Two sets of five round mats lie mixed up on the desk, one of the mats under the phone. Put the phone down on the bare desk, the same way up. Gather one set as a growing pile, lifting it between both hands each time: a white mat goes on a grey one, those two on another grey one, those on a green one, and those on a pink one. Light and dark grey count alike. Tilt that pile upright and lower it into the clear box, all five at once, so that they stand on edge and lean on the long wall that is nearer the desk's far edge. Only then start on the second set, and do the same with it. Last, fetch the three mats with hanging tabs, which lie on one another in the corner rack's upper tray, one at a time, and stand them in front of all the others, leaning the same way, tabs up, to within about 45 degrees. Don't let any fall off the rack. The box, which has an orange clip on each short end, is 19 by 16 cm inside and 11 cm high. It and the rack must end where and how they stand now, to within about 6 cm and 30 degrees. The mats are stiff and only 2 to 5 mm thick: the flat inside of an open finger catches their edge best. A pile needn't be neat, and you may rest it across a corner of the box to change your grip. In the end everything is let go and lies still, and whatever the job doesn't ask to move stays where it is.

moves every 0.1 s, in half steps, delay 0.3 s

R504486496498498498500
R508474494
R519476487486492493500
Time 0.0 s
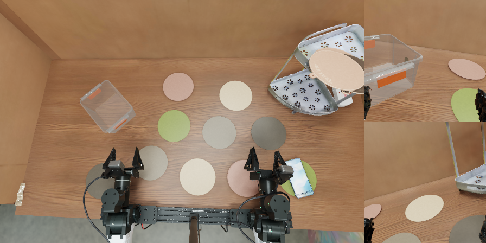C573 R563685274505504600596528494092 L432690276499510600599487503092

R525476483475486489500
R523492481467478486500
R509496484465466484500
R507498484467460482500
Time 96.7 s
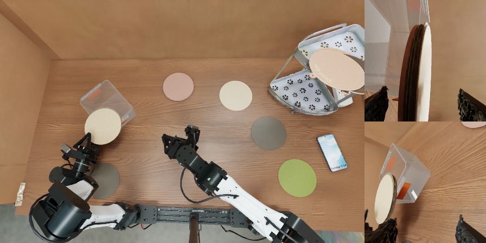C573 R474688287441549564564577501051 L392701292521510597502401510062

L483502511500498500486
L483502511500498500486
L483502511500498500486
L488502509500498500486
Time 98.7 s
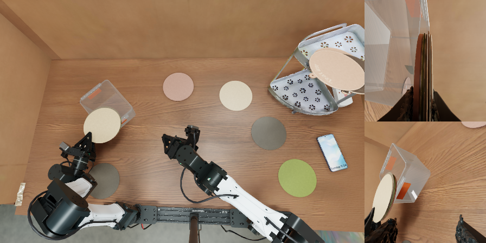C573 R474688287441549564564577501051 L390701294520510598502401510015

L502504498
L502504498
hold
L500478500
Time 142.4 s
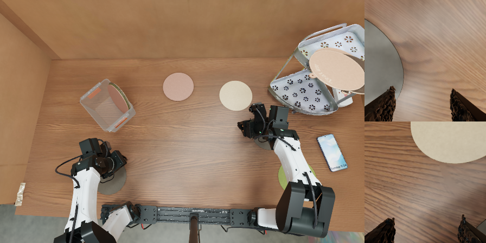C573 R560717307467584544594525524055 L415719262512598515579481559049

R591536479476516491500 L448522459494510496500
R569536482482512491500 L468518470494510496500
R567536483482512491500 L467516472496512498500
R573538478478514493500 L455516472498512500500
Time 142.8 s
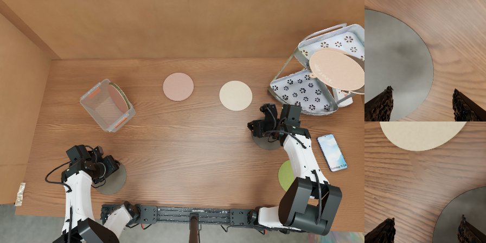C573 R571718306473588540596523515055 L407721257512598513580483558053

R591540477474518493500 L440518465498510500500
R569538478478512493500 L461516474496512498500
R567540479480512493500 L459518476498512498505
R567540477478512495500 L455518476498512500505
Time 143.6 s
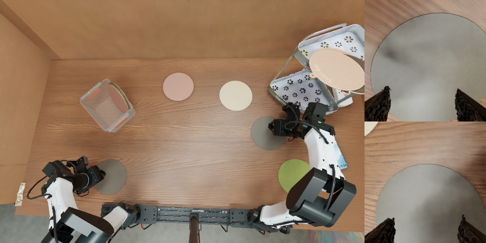C573 R593719304484593533598518499055 L390723247509599511582486555057

R535546478482508499500 L485526487500506496500
R529546478482506499500 L489524489498506496500
R523544479484504501500 L494520492498504494500
R511544475484504501500 L502520496498504494500
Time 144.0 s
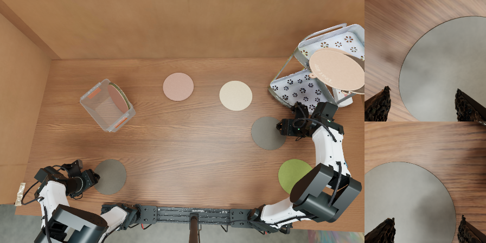C573 R599721303487594531599515495055 L386725245508599511583487554057

R503546472484502503500 L508518496500502494500
R498548470482502505500 L516520495498502492500
R494550466482502505500 L520522493497500490500
R496550468482502505500 L520522493497500490500
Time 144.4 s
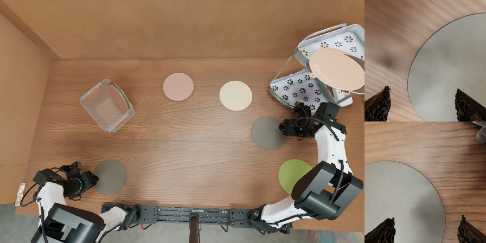C573 R601722303488595529599514494055 L385726244509599510584487553057

R496550468482504505500 L520522493497500490500
R494550468482502505500 L520522493497500490500
R494550468482502505500 L520522495497500490500
R494550468482502507500 L520522495497500490500
R494550468482502507500 L520518495498500492500
R494542470486502505500 L518514495500500494500
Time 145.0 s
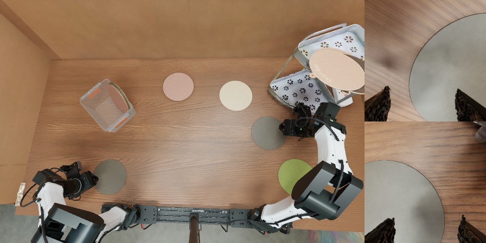C573 R601722303489595529599514494055 L385726244509599510584487552057

R497524478490502503500 L512508497
R500508492 L508504500
L504502502
hold
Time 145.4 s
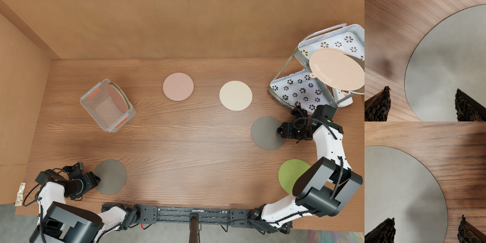C573 R600728299487596523598516492055 L387728243512599509584485553057

hold
hold
hold
hold
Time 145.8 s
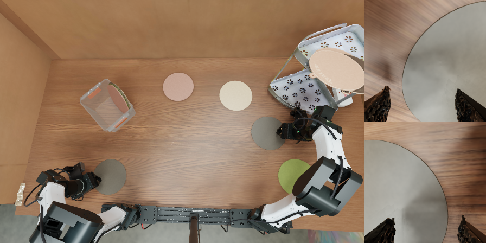C573 R600728299487597522598515492055 L387728243512599509584485553057

hold
L502510498498500498500
L506522496498502496500
L508524496
L510518499498500496500
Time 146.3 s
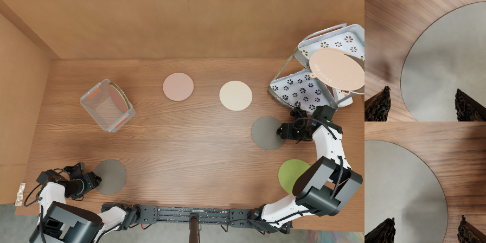C573 R600728299487597522598515492055 L387729243512599510584484553057

L508510506500498500500
L509506510500496500500
L519504515500492500500
L527504523500492500500
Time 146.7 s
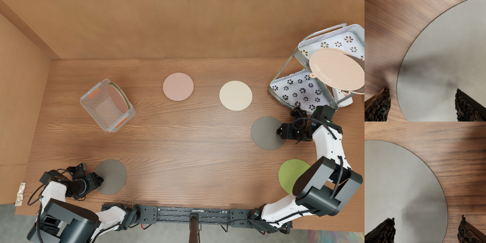C573 R600728299487597522598515492055 L388732242514599509584483552057

L546502532502492498500
L558500535502490496500
L576500540504488492500
L584500544504486492500
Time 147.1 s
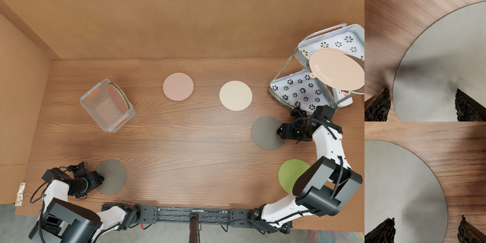C573 R600728299487597522598515492055 L389732245511599508584487553058

L591500547501486490500
L500500500500500500500
L500500500
L485500489
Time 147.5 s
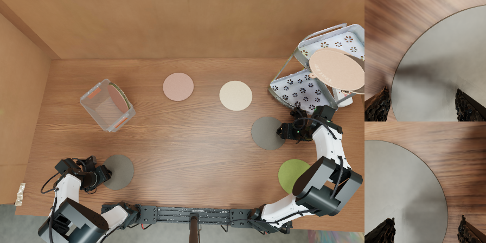C573 R601728299487597522598515492055 L399732251511599509584486552058

L494502496496504502500
L494502496496504502500
R504484506504500498500 L488492499496502506500
R507468510506500498500 L484482503498502508500
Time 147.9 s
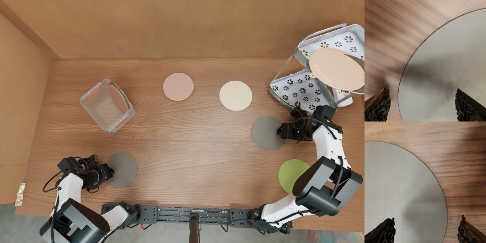C573 R601728299487597522598515492055 L399732252512599511583484553058

R497444510504500492500 L491456512497506512500
R485422511503498486500 L495432522497508516500
R460440504495496478495 L506434542495514528493
R438458505488492471495 L517448553494518534493
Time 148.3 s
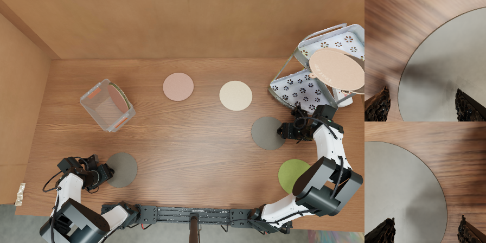C573 R601726299486597521598516491055 L401732250514599509584484552058

R448476503491494476500 L512468535491510526495
R458500494487498477492 L505480526489502525486
R465512488483500477495 L505486528489502527493
R475510485485500481492 L501486526493502522486
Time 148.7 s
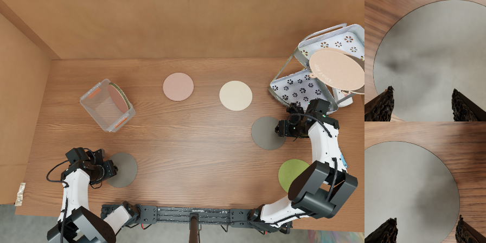C573 R592722300493599514600507495051 L408726256507600503592492539051

R467518486485498483492 L499490528495500522486
R471524485485498483492 L498492530497502522486
R467530484483498483492 L504492534497504522486
R471530481483498487492 L496490532501500520486
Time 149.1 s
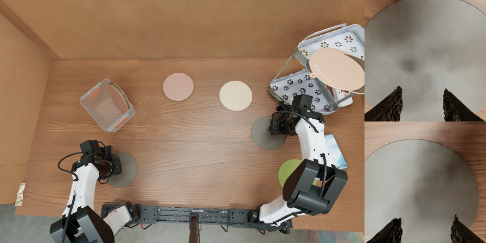C573 R588722301503600509600498495038 L412727257500600497594501534027

R481526483488500491492 L489492525501496518489
R489522485492500492492 L487494519501496514493
R491520486494498492492 L489498515501496512500
R487522487494496492492 L491500512501498512500
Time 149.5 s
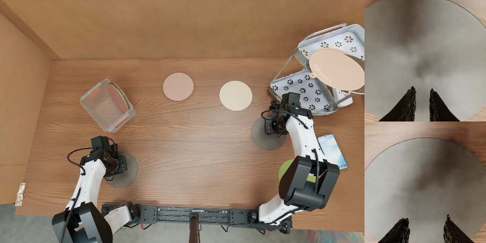C573 R585725301507600505600493496028 L415728259496600494595506531009

R485524489494496494492 L492502508499498512500
R486524491494496494492 L494504502497498510500
R489520489496498494493 L494502500497498510500
R491516488496498494494 L492500500499498510500
